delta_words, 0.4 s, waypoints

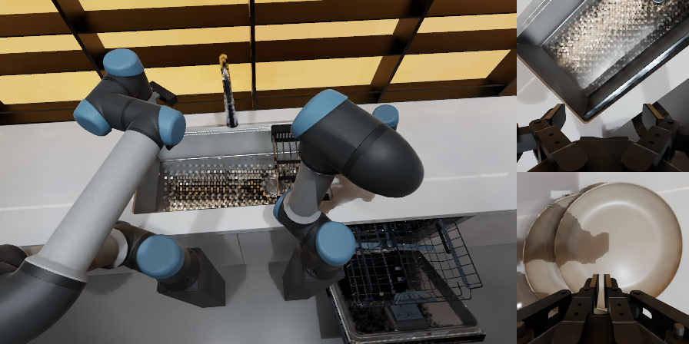R 474 934 584, 32 95 8, 94 -30 -17, 8. L -310 711 510, -3 100 -1, 81 1 -59, 85. Camera 1027, 0 87 48, 100 0 0

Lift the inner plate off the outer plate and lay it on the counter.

R right 17 up 3 near 11 tipaway 4 cw 6 tipleft 5 open 1
